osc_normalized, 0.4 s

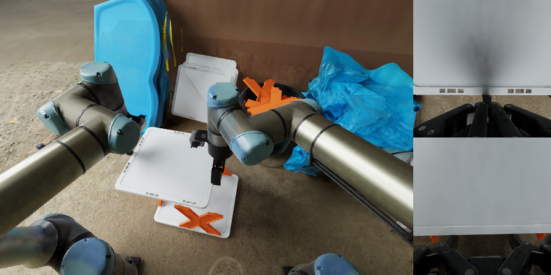R 281 -16 235, 0 -1 -100, 99 -17 0, 88. L 336 295 249, 0 1 -100, -98 18 0, 0. Camera -126 4 853, 67 4 -74, 6 -100 0

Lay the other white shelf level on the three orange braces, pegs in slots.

[-0.003, -0.118, -0.047, 0.000, 0.000, 0.000, -1.00, -0.004, -0.119, -0.049, 0.000, 0.000, 0.000, 1.00]
